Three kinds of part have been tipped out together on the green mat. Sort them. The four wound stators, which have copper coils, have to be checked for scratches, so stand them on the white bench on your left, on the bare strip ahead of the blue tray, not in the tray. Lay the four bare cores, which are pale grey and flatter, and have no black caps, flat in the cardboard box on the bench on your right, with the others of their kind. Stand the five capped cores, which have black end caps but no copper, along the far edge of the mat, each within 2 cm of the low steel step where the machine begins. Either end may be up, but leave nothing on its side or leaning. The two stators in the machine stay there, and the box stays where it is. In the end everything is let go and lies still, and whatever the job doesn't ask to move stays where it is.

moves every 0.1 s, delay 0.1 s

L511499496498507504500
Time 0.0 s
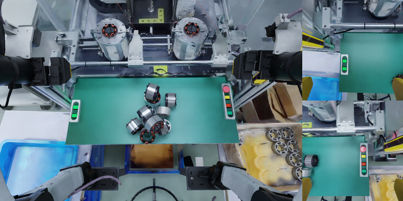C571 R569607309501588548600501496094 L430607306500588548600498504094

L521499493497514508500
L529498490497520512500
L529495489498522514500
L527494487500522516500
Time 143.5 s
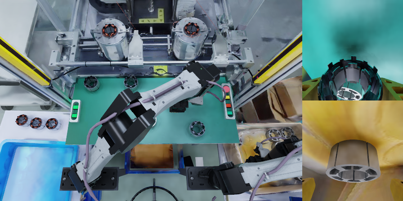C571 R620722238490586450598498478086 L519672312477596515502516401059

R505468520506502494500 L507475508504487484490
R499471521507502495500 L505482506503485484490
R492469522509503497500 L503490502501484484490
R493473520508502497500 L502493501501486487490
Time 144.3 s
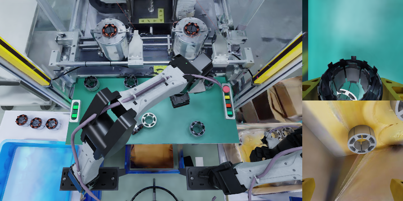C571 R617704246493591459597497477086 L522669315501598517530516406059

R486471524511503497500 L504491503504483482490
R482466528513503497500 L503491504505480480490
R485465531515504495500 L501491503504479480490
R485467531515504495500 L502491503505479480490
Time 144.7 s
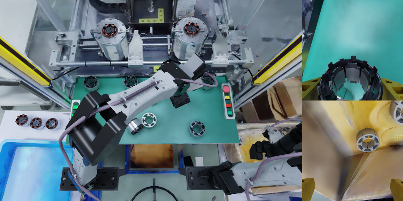C571 R612694252495594467597497476086 L523669316515596524546515412059

R483468531515504496500 L502492503506479481490
R482469530515504496500 L502492504507479481490
R481470529515505496500 L502492504507478481490
R481471529515505497500 L501492504508478482490
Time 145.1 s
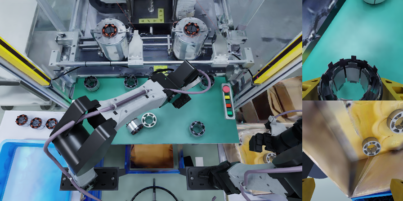C571 R608684260499598480597496474086 L525670318528589535564510424059

R481472528515505497500 L500492506510478483490
R481473527515504497500 L500492506512478484490
R481473527515504497500 L501492505513478485490
R480474526515504498500 L501492504514478486490
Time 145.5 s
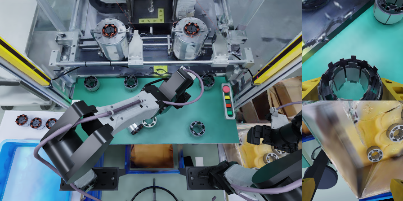C571 R603675268504600493596494472086 L525670320535579551578504438059

R480475525515504498500 L499492506515478486490
R481476524515504498500 L497491507516478487490
R480476524514504499500 L496493508517477488490
R480477522513504499500 L495496508518477490490
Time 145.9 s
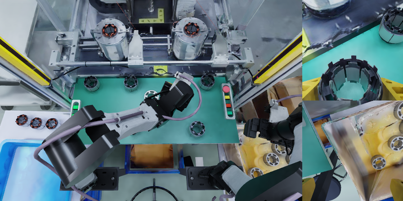C571 R597667275508599507595494470086 L527669321536561570589499455059

R481477522513504499500 L493503507517477492490
R483477521514504499500 L490512506516476495490
R484477520514504499500 L488515506517476496490
R484478520513503499500 L488513507518476497490
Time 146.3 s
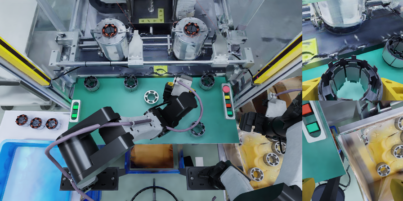C571 R593662280510598516595495469086 L529668324530544585595495469059

R484478519512503499500 L487512507519476498490
R485478518512503499500 L487519513514481500490
R487478517512503499500 L489523519509485502490
R491482514510503500500 L493515517506490502490
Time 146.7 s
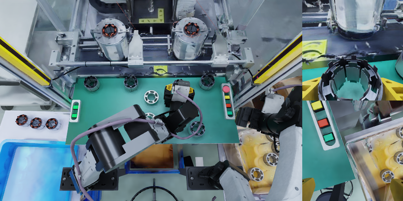C571 R588657284513596525594496467086 L527675326515528595599496486059

R492482515510503500500 L497506517505493501490
R491480516511502499500 L496500517504494500490
R490477518512502498500 L497501518504495499490
R491477517512502498500 L497503517503496500490
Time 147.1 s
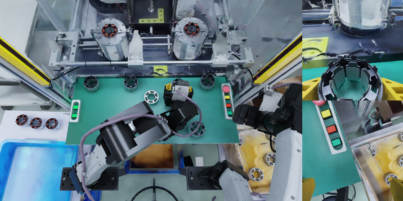C571 R585655287514594530594497466086 L527677330512526596599496489059

R495480514510502499500 L498504513502497500490
R496481513509502498500 L500503510502497500490
R496480513509502498500 L502502509
R496479514510502498500 L503503509
